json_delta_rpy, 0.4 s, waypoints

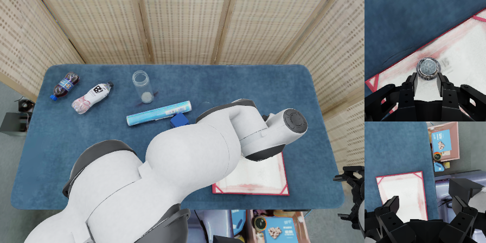R 299 -405 300, -3 0 -100, -100 1 3, 85. L 457 -234 76, -1 1 -100, -41 -91 -1, 32. Camera 241 26 866, 35 4 -94, 14 -99 1

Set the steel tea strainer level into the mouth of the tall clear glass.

{"left": {"position": {"x": 2.5, "y": -3.6, "z": -26.8}, "rotation": {"roll": -0.8, "pitch": -0.5, "yaw": 0.9}, "grip": 0.28}}
